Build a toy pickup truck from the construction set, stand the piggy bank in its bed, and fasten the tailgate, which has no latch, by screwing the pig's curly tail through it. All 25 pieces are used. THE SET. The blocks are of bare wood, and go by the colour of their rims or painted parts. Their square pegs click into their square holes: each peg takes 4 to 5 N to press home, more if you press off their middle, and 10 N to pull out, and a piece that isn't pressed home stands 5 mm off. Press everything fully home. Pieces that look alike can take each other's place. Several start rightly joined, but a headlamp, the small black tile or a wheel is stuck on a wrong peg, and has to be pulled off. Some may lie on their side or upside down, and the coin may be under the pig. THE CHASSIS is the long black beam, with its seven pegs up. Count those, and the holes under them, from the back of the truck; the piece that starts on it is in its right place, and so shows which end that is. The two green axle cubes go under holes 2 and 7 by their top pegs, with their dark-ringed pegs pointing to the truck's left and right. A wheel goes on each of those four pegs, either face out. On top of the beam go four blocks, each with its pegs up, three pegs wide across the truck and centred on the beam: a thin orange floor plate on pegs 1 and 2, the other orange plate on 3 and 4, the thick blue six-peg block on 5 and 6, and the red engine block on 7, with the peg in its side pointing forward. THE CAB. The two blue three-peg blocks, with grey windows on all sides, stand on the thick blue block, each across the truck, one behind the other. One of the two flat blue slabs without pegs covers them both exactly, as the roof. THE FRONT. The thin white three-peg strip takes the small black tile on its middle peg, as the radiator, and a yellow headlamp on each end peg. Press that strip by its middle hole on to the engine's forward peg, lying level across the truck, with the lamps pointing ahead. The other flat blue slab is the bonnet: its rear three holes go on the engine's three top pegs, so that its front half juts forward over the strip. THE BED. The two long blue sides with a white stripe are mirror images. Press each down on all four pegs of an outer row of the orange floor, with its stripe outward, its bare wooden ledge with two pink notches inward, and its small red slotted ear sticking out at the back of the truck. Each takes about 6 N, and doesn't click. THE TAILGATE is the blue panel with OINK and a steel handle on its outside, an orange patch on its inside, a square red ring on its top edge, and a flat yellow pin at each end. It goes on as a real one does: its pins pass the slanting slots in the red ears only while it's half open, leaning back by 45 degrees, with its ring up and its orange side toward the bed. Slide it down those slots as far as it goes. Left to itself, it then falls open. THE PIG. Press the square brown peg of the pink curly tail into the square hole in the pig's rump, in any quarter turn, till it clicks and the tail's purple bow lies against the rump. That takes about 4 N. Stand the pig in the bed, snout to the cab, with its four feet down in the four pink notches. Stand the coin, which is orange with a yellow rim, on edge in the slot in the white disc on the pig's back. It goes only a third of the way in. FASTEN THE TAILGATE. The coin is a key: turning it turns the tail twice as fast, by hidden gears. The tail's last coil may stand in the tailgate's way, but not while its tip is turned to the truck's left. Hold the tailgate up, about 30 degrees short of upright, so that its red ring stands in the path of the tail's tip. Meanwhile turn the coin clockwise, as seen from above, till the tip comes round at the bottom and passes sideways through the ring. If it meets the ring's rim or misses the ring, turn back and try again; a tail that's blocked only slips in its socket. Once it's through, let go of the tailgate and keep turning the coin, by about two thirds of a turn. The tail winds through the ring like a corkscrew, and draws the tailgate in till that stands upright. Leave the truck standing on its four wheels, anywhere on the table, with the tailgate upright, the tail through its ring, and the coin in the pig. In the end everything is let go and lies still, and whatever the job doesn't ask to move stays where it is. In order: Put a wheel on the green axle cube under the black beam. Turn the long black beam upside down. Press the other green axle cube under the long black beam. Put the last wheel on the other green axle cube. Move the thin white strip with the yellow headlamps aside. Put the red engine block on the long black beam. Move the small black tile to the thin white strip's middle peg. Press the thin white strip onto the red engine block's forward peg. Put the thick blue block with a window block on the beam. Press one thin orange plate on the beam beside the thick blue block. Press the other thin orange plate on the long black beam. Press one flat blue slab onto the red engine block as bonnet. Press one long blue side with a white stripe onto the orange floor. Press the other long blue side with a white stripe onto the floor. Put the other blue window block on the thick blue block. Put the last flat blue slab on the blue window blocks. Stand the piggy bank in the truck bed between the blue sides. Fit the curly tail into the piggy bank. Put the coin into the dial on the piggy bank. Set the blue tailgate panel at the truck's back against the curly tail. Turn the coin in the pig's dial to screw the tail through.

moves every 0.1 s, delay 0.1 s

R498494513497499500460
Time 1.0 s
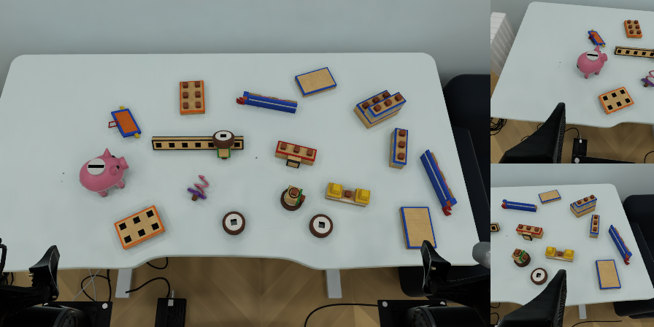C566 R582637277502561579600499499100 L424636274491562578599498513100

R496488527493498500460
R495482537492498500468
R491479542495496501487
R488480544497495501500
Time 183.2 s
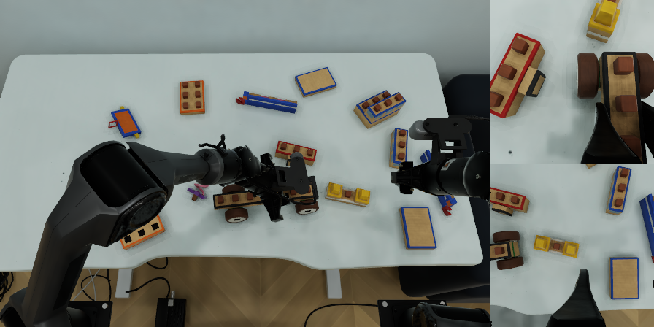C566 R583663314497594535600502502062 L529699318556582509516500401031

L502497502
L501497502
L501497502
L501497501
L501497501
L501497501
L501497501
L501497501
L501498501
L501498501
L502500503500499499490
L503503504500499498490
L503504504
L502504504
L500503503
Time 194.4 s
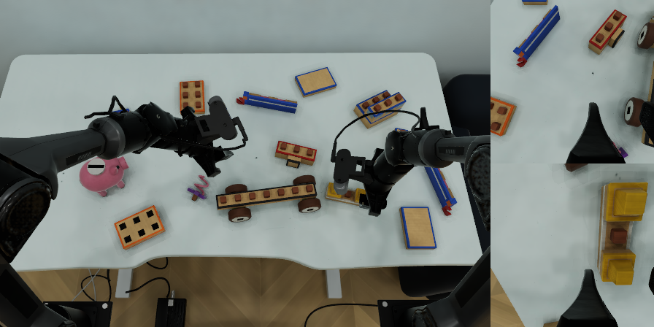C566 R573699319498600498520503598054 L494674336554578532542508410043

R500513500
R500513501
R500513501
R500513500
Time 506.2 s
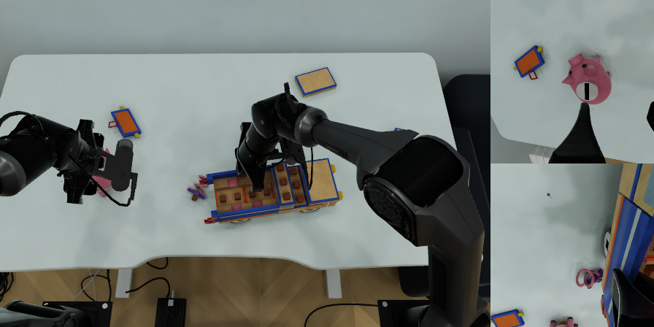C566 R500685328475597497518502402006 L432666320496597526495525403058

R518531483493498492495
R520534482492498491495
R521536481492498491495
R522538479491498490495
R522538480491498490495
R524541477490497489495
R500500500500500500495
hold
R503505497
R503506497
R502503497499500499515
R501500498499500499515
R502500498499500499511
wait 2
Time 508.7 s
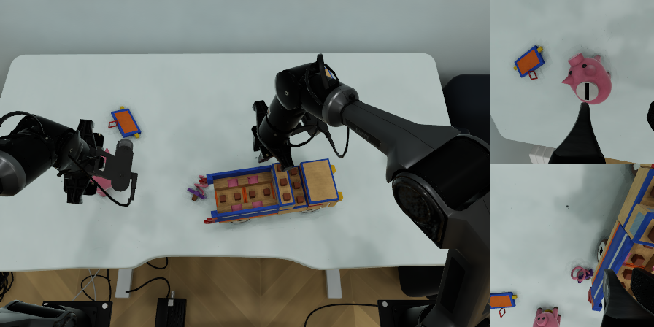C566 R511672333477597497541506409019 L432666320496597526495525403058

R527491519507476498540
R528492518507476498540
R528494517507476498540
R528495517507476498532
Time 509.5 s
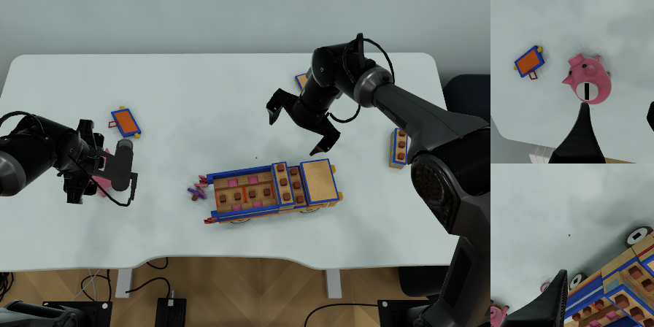C566 R529671343482598498583514446098 L432666320496597526495525403058

R529498514506476497500
R529499513505476497500
R529499513505476497500
R530500512504476497500
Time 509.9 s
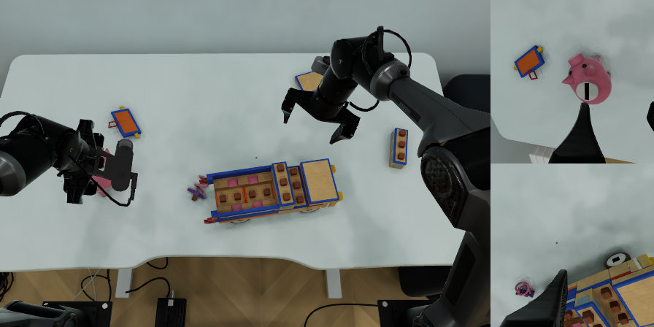C566 R538671346484599500594515470098 L432666320496597526495525403058

R530501512504476497500
R530502511504476497500
R530502510504476497500
R531502510504476497500
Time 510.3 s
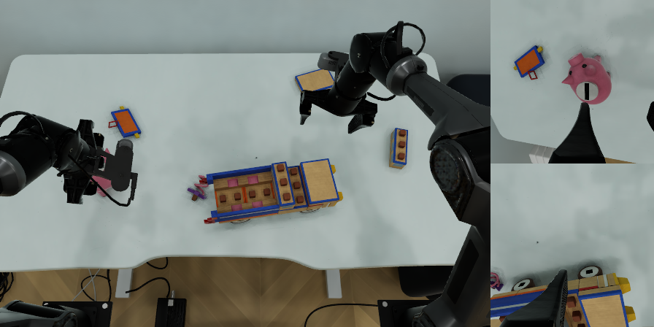C566 R546672349486599500599514493098 L432666320496597526495525403058

R531502509503476496500
R531503508503476496500
R531503508503475497500
R531503507503475497500
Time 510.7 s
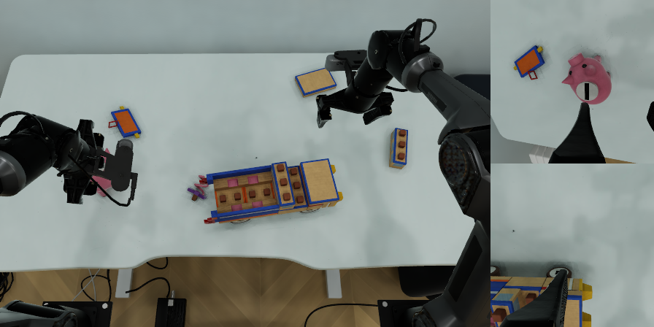C566 R558674351489599500597511522098 L432666320496597526495525403058

R531503506503476497500
R531504506503476497500
R531505504502476497500
R532506503501475497500
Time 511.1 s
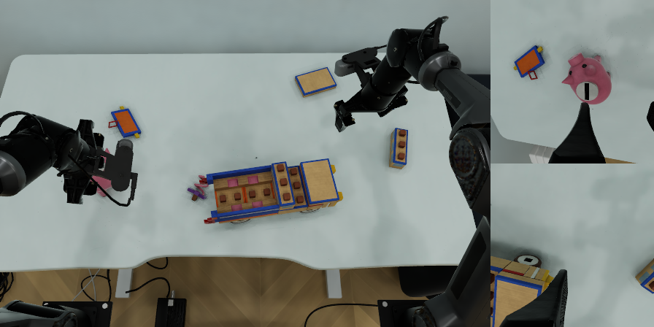C566 R568675353491600500588508548098 L432666320496597526495525403058

R532507502501475497500
R532507501501476497500
R531507501502476497500
R531508500501476497500
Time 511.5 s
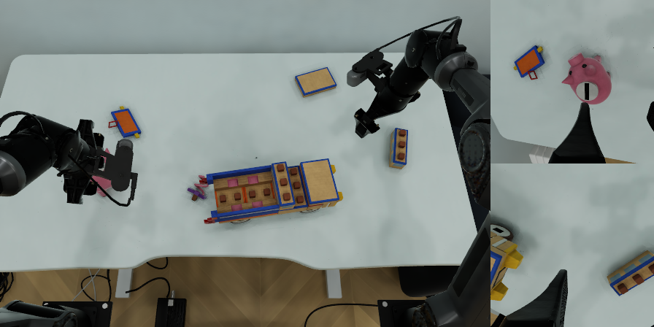C566 R578677353494600499572505569098 L432666320496597526495525403058

R531509500501476497500
R531511500501476498500
R531511500501475498500
R531513499501476498500
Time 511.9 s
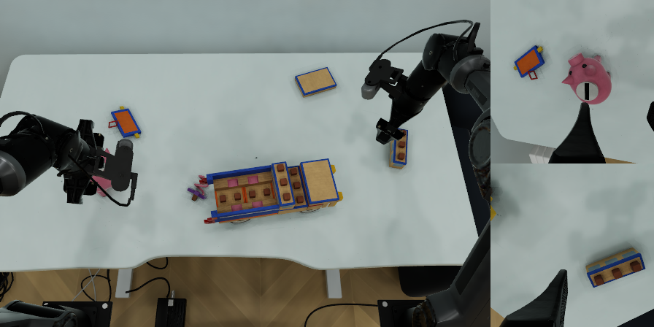C566 R588680353496600498551504586098 L432666320496597526495525403058

R528513498501478498500
R522511498501483498500
R516511498501487499500
R512512499501491499500
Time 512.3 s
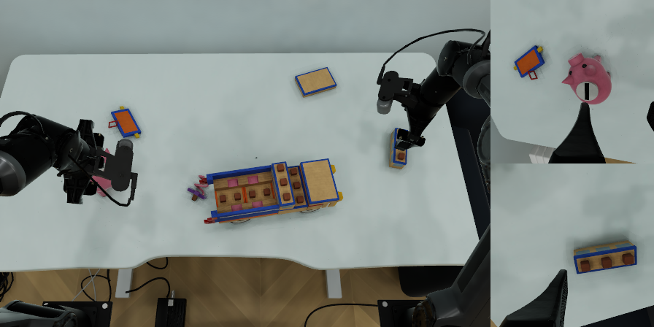C566 R595684352497600498532503595098 L432666320496597526495525403058

R511512499500492499500
R510511499500494499500
R509509499500495499500
R508508500501495500500
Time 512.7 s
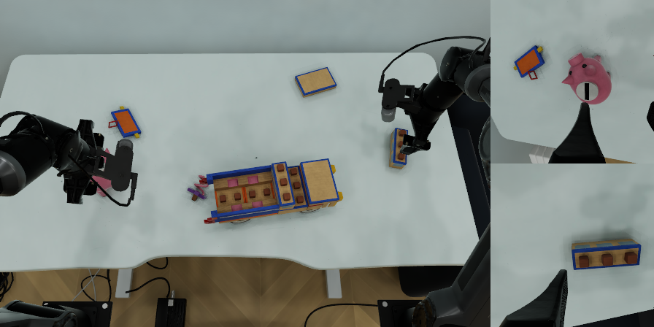C566 R598687352498600498525503597098 L432666320496597526495525403058

R508508500501495500500
R508509499500495500500
R506506499
R504504500
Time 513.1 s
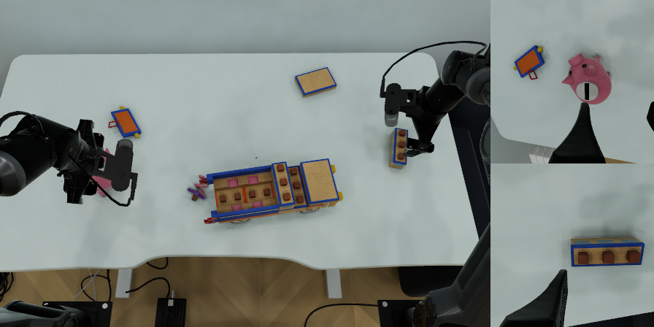C566 R599689352498600497520503598098 L432666320496597526495525403058

R503502500
R503501501
R503501501
R502501501
R503500501
R503500501
R502500501
R502500501
R502500501
R502500501
R502500501
R502500501
R502500501
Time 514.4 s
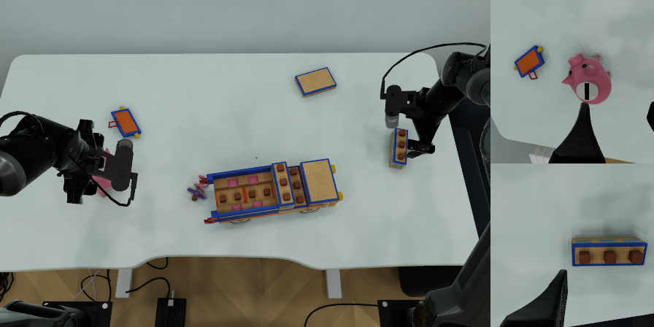C566 R600689352498600497520503598098 L432666320496597526495525403058

hold
hold
hold
R500508499
R499516499
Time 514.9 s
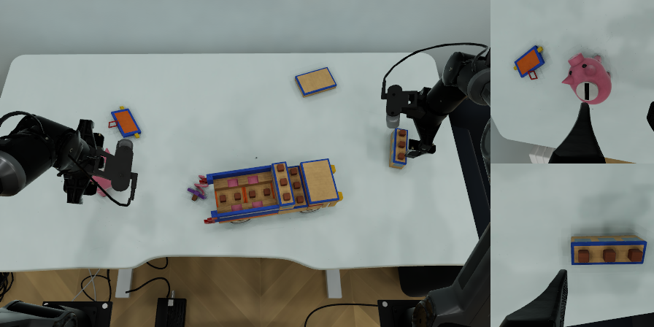C566 R600690352498600498520503598098 L432666320496597526495525403058

R499515498
R499516498
R499514499
R499514499
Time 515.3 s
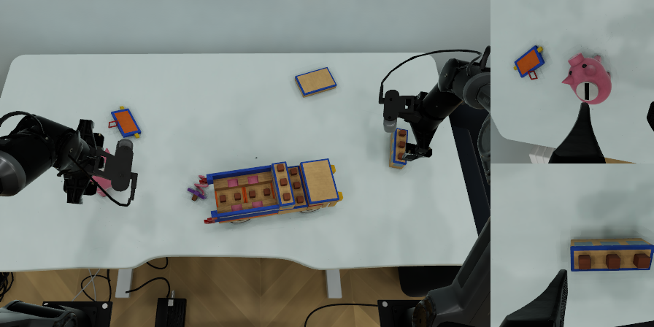C566 R600695352498600498520502598098 L432666320496597526495525403058

R499511498
R499509498
R499509499500499499500
R499510499
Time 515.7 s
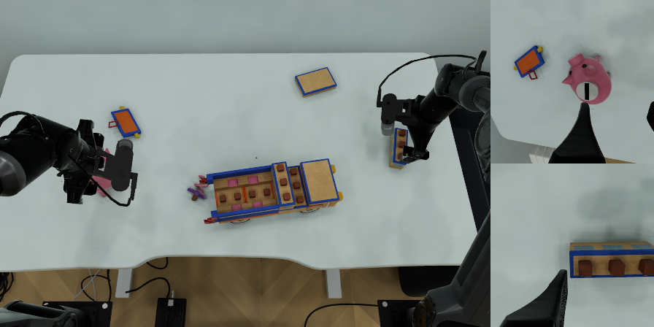C566 R600698352498600498520502598098 L432666320496597526495525403058

R498510499
R498510498
R498508498
R498505498
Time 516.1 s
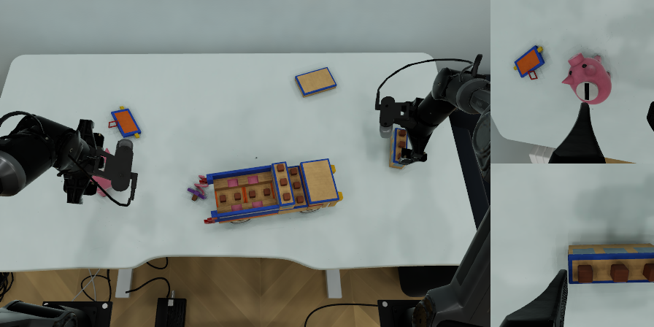C566 R601700352499600499519502598098 L432666320496597526495525403058

R498502498
R497501498
R497501498
R498501498
R498501498
R497501499
R497501498
R498501498
R498501498
R498501498
R498501499
R497501499
R498501499
R498501499
R498501499
R498501499
R498500499
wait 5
R498500499
R497500499
R497500500
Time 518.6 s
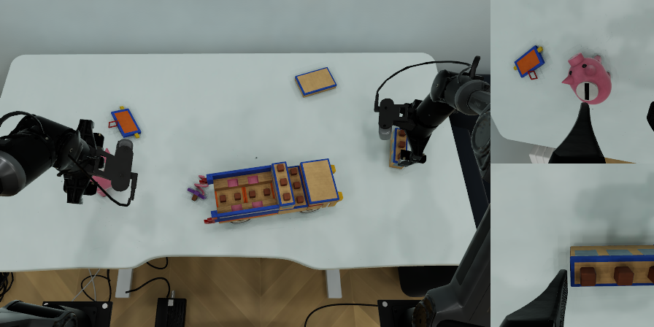C566 R600701351499600498519502598098 L432666320496597526495525403058

R498499500
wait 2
R500498502
R500498502
R500498502
R500498502
R500498502
R500498502
R500498502
R500498501
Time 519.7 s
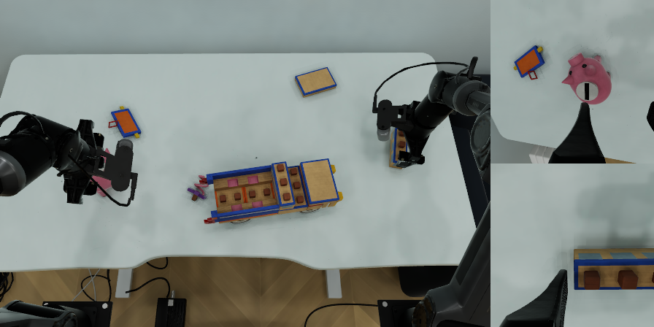C566 R600702351499600497519503598098 L432666320496597526495525403058

R501498501
R501499501
R501499501
R501498502
R501498501
R500498501
R501499501
R501499501
R501498501
R500498501
R501499501
R501499501
hold
R501499501500500500460
R501498501500500500460
R501498501500500500460
R501499502501500500460
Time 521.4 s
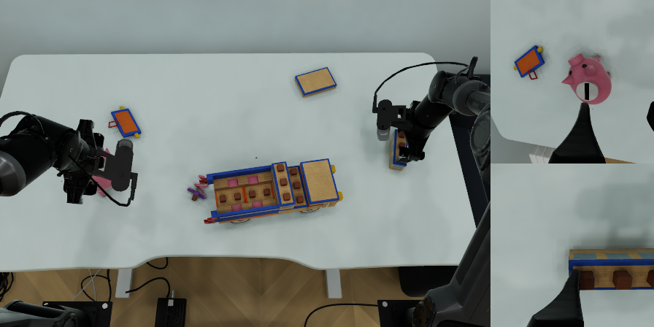C566 R600702351499600498519503598077 L432666320496597526495525403058

R501499502501500500460
R501499502501500500460
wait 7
R497485500
R495471500500499500490
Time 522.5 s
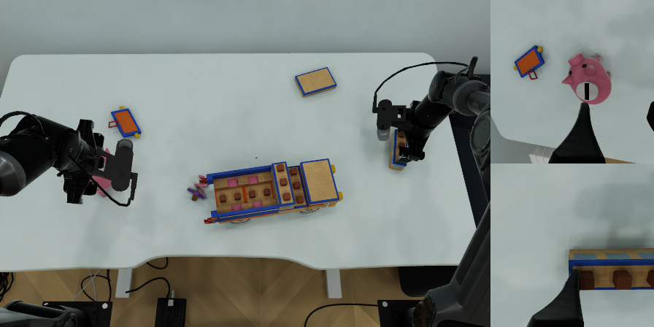C566 R600701351499600498519502598077 L432666320496597526495525403058

R482459499500497500490
R467456495498495500490
R454458493498494500490
R449462490498494500490
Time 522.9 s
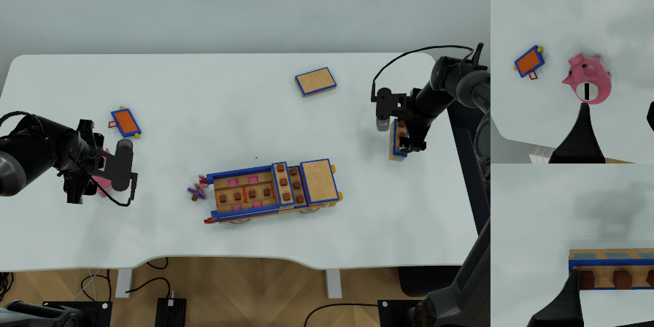C566 R592687352499600500514500599077 L432666320496597526495525403058

R452469487498494500490
R457476484497494500490
R464482483497495500490
R466484482497495500490
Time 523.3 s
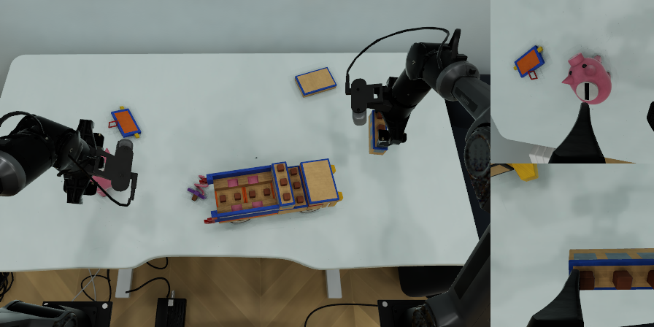C566 R578678350499600501508500600077 L432666320496597526495525403058

R465484481497495500490
R466485481498495500490
R465485478498495500490
R465486476498495500490
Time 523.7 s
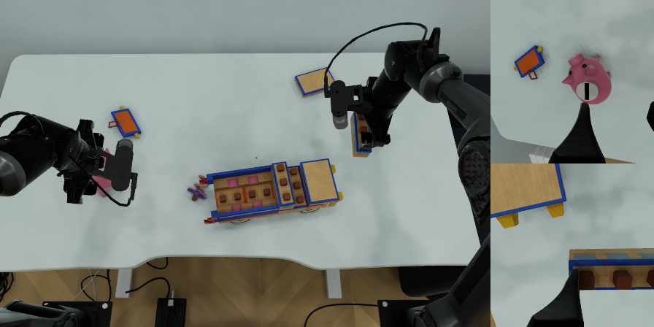C566 R565672345498600500501500600077 L432666320496597526495525403058

R467487476497495500490
R468489474497495499490
R468490472497495499490
R469491472498495499490
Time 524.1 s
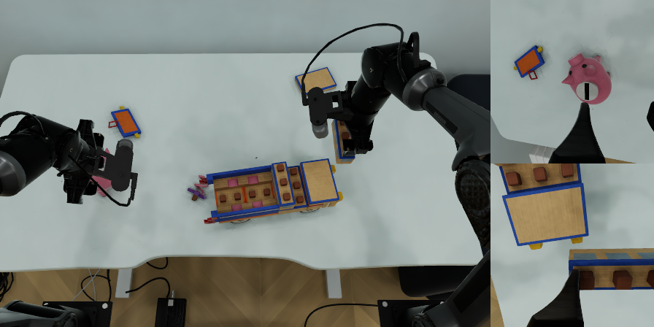C566 R554668338498600500494500600077 L432666320496597526495525403058

R470493470498494500490
R471495470498494500490
R474497471498495499490
R482498479498497499490
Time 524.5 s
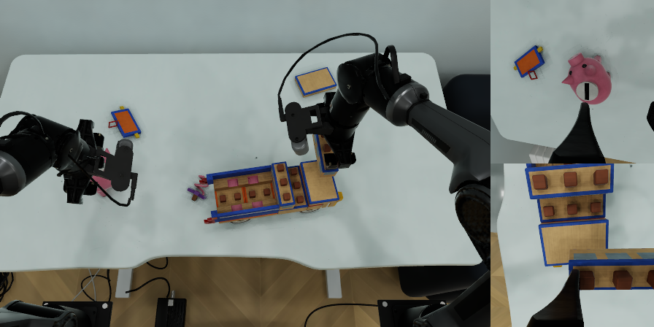C566 R544665330498600499487500599077 L432666320496597526495525403058

R486503483499498499490
R489507485
R490509487499499500490
R490509490
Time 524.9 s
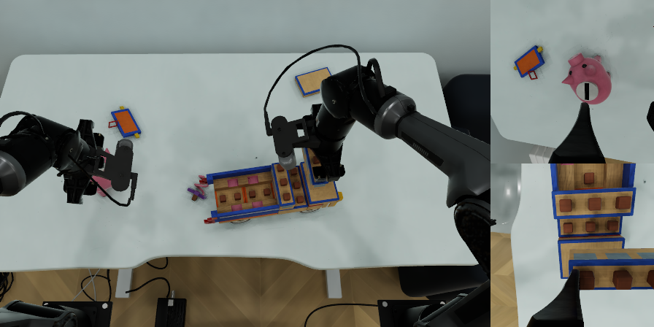C566 R540666325499600498485502599077 L432666320496597526495525403058

R492507493500499500490
R493506493
R493506493500499500490
R494506493
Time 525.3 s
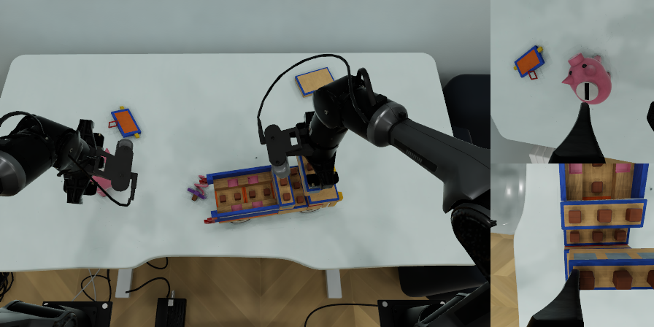C566 R537668322499600498484502599077 L432666320496597526495525403058

R494506494499499500490
R495504495
R497503497
R498503498
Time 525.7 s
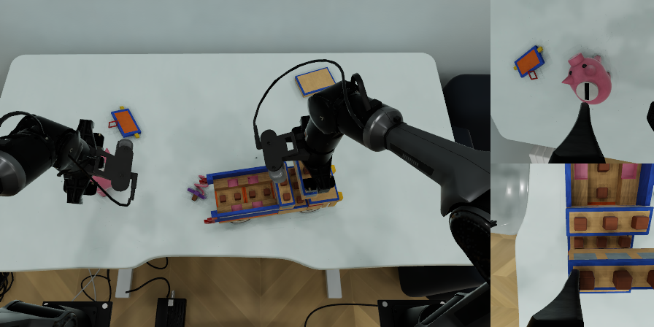C566 R536669321499600498483502598077 L432666320496597526495525403058

R499503498
R499503498
R499503498
R499503498
R499503498
R499503498
R499503499
R500502499
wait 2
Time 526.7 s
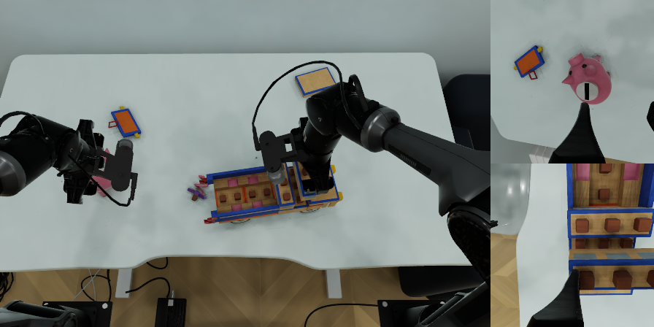C566 R536670321499600498483502598077 L432666320496597526495525403058

hold
R497503499
R494506498499500499490
R495509498
R497510499
R498509501
R499506501
